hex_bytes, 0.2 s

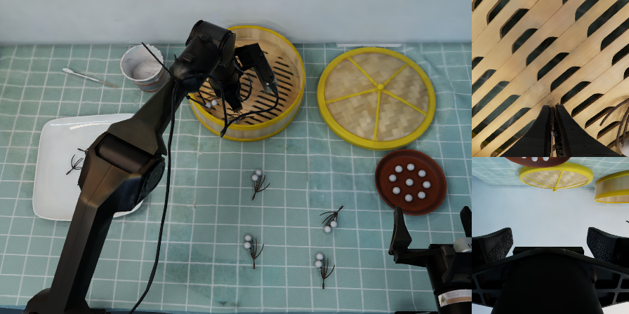R 297 688 178, 2 27 96, -100 3 1, 99. L -40 804 486, 7 98 17, 39 13 -91, 2. Camera 855, -3 92 38, 100 3 0

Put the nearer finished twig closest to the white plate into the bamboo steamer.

800800800800800800000805800802800800800FFF
